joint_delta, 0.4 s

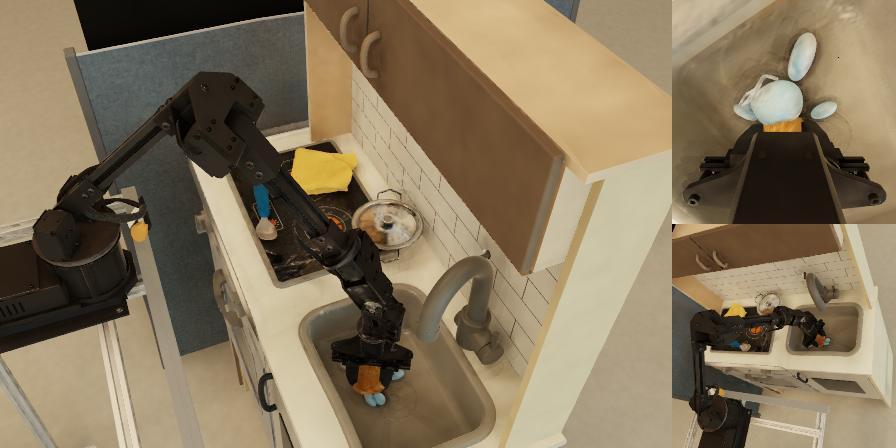R joints -33 46 8 4 35 -98, 299 -194 24, -1 -1 -100, 88 -48 0, 32. Camera 92 -622 775, 25 66 -71, 93 -36 0

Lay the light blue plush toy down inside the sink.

R500501497503496502524
